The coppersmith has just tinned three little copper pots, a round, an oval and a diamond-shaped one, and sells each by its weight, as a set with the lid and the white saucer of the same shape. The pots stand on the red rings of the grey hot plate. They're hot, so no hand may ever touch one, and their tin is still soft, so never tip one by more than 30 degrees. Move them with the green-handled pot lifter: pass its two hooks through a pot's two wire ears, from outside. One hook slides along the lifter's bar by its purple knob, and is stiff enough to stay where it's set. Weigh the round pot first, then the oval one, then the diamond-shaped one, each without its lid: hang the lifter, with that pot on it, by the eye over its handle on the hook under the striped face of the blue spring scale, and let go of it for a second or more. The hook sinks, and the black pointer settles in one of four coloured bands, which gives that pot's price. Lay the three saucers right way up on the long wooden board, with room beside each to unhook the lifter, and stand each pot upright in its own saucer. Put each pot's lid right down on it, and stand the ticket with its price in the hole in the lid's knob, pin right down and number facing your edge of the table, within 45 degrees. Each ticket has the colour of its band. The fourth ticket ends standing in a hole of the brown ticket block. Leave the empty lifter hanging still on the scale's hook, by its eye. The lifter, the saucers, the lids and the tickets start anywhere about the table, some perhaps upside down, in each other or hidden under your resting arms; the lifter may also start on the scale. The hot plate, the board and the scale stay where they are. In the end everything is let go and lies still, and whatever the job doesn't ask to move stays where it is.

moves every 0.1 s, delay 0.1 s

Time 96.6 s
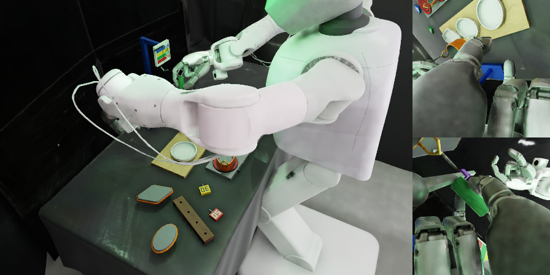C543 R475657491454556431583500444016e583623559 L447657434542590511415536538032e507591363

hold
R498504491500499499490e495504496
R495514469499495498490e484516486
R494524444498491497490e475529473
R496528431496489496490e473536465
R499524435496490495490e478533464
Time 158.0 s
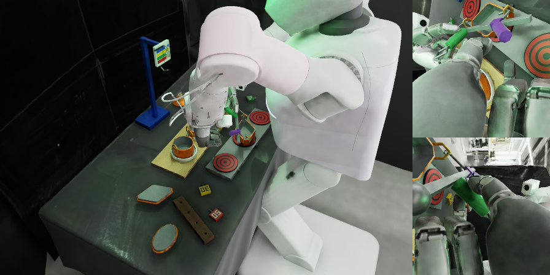C543 R521682480546526415570431516016e591630559 L510677449572557539446582481032e508567382

R506470500500500512490 L479483493504506506500
R508468501500500515490 L477483493505506506500
R509466501500501517490 L477482492506506507500
R509466502500501517490 L478482492506506507500
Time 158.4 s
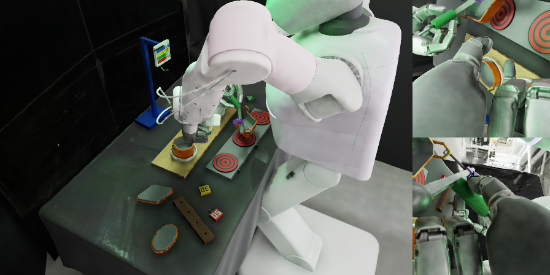C543 R524669480540535415582445516016e598625563 L500670446570561537437578491032e512563378

R509467501501500517490 L477482492505506507500
R509467501501501517490 L477482492505506507500
R509466501500501517490 L478482492506506507500e507505481
R505479502500500511490 L486489495504503504500e504507484
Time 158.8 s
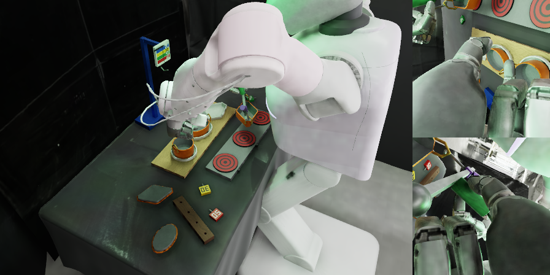C543 R528654479529545416594468515016e607620566 L490663442567565536429571503032e516562372

R502492501500500504490 L495495499
R501495500500500502490 L498497499500501501500
R501496500 L497498499
R501496500500501502490 L497498499501501501500
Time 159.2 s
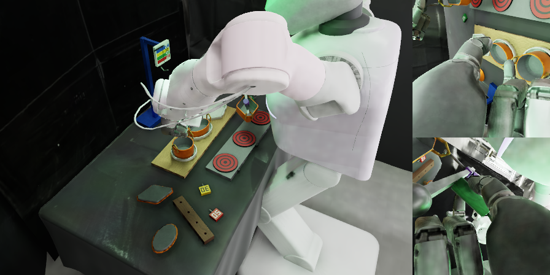C543 R529649480526548416596475516016e610618567 L487660441566566536427569506032e517564368

R500496500 L498498500
R500496500499500502490 L498498500
R501496500 L498498499501501501500e501506492
R501496500500500502490 L498498499e501507491
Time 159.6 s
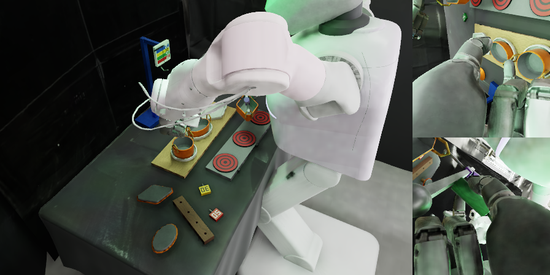C543 R530648480524548416596478515016e611617567 L486660441565566536427568508032e517564368

R500496500 L498498499
R500496501500501502490 L498498499500501501500
R501496500 L498498499
R501496500500500501490 L498498500
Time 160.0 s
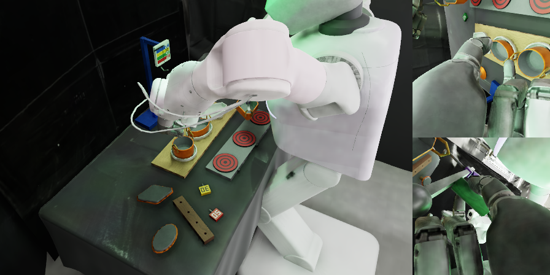C543 R530647480523549416597481515016e612617567 L485659441565567536426567509032e517566365

R500497500 L498498500501501501500e500507492
Le500507492
hold
hold
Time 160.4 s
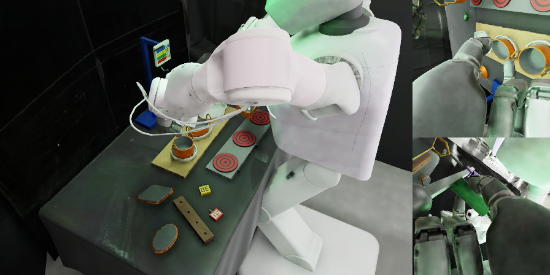C543 R530646480522550416597482515016e613617567 L484658441565567536426566510032e518567364

hold
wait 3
R494502501500502501490e499501500
R478506503501507503490e492505499
R459512506503513505490e483510497
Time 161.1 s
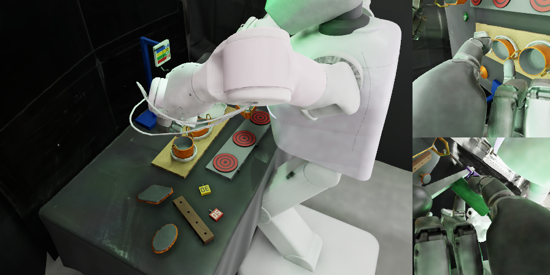C543 R527646480519550416598483512016e611617567 L484658441565567536426566510032e518567364

R443515508504518506490e476514495
R433517510504522506490e470517492
R429516512502524507490e468519489
R431514513501525507490e468521486
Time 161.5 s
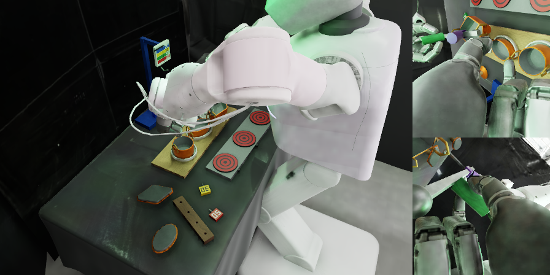C543 R502653485489555417598492482016e601623564 L484658441565567536426566510032e518567364

R437512513500525505490e470520484
R445510512499523504490e472518483
R456508510498520504490e477516484
R469506507498515503490e484512487
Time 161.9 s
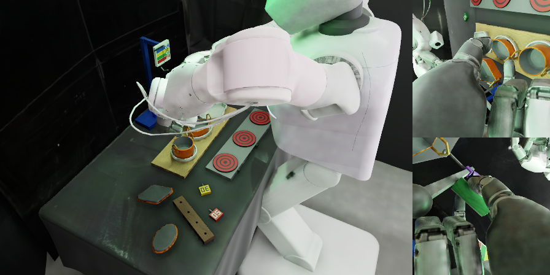C543 R476658492456553427585498448016e589631558 L484658441565567536426566510032e518567364

R483503504499509502490e491507492
R494500501499503501490e497503497
hold
hold
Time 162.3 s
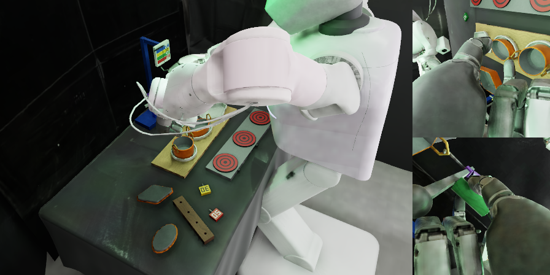C543 R469659494447551432579499438016e585634555 L484658441565567536426566510032e518567364

hold
hold
R496500503
R493500505
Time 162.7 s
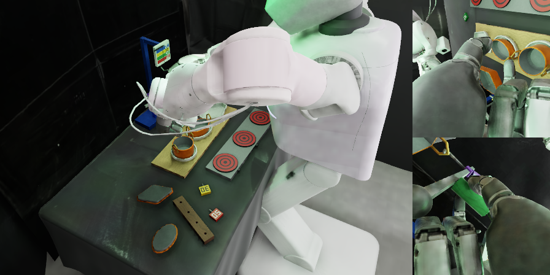C543 R469659494447551432579499439016e585634555 L484658441565567536426566510032e518567364

R491499506500497501490
R490499507500494501490
R489500508500494500490
R489500507500493500490
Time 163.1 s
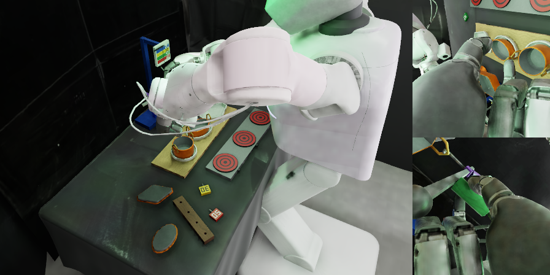C543 R466659497450550429582500442016e583634554 L484658441565567536426566510032e518567364

R490501506500493500490
R490502506500493500490
R491504506500493500490
R492505505500494500490
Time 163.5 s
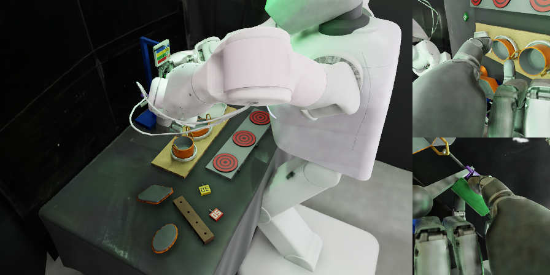C543 R461661500459551424588500452016e579633553 L484658441565567536426566510032e518567364

R496503502500497500490
R499505500
R499508501
R499507500
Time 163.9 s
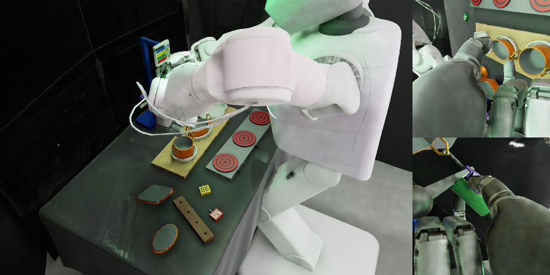C543 R459662501462551423590500456016e577633551 L484658441565567536426566510032e518567364

R500506500
R500508501
R500508500
R500505500
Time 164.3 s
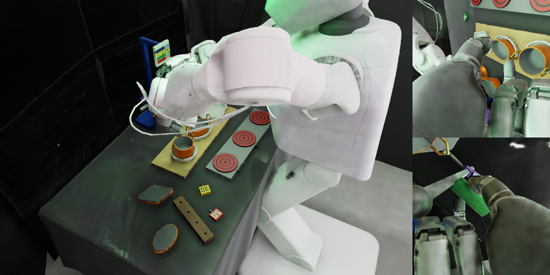C543 R459665501462550422590500456016e577634550 L484658441565567536426566510032e518567364

R500504500
R500505500
R500506501
R500505501
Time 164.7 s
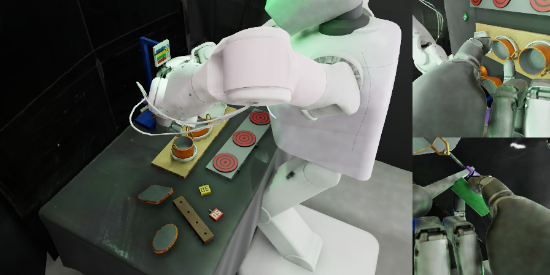C543 R459667501462550422590500456016e577635550 L484658441565567536426566510032e518567364

R500503500500500500540
R500501500500499500540
R500501500500500500532
R500501500500500499510
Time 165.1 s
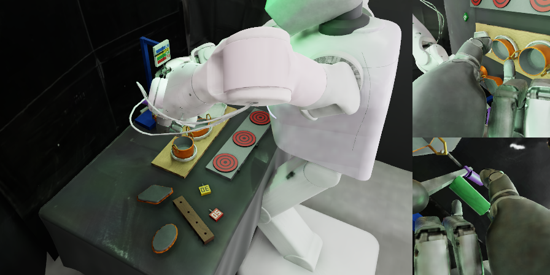C543 R459668501462550422590500456049e576635550 L484658441565567536426566510032e518567364

hold
hold
hold
hold
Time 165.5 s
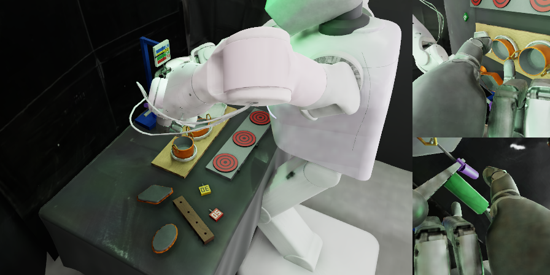C543 R459668502462550422590500456055e576635550 L484658441565567536426566510032e518567364

R501498502
R502495505
R502493506
R502493506
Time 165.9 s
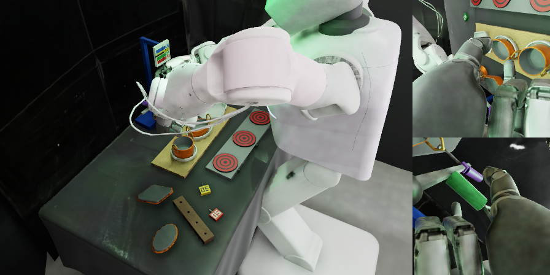C543 R459667503463550422590499456055e577634550 L484658441565567536426566510032e518567364

R502496504
hold
hold
hold
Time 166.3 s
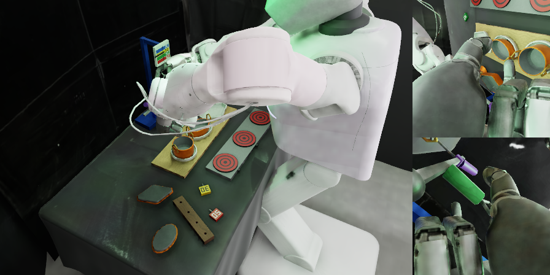C543 R460665504463550422590499456055e578634551 L484658441565567536426566510032e518567364

hold
hold
hold
hold
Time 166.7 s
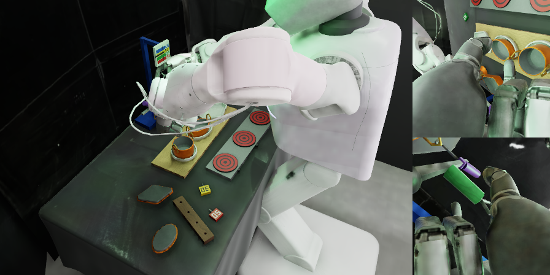C543 R460665504463550422590499456055e578634551 L484658441565567536426566510032e518567364

hold
hold
hold
hold
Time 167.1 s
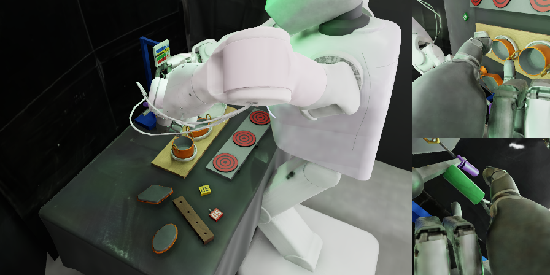C543 R460665504463550422590499456055e578634551 L484658441565567536426566510032e518567364

hold
hold
hold
hold
